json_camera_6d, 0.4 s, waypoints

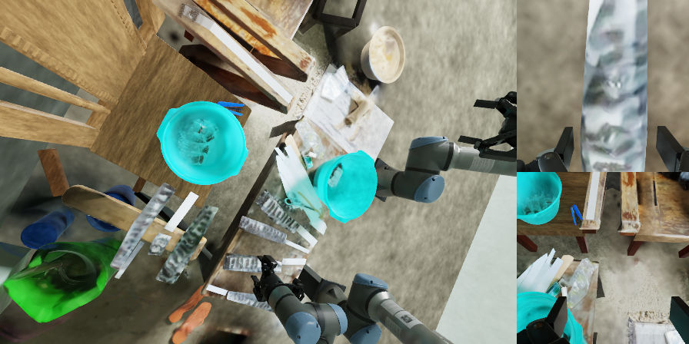R 484 -120 509, -74 -33 59, 44 -90 5, 88. L -6 355 817, -39 -13 91, -30 95 1, 73. Camera 722, 40 13 -91
{"right": {"position": [0.484, -0.120, 0.509], "rotation": [-0.511, -0.292, -0.809, 0.440, -0.897, 0.046], "gripper": 0.088}, "left": {"position": [-0.006, 0.355, 0.817], "rotation": [0.869, 0.267, 0.416, -0.298, 0.954, 0.011], "gripper": 0.073}}

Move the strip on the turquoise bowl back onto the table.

{"right": {"position": [0.484, -0.120, 0.509], "rotation": [-0.511, -0.292, -0.809, 0.440, -0.897, 0.046], "gripper": 0.088}, "left": {"position": [0.023, 0.364, 0.749], "rotation": [0.867, 0.267, 0.420, -0.298, 0.955, 0.009], "gripper": 0.088}}
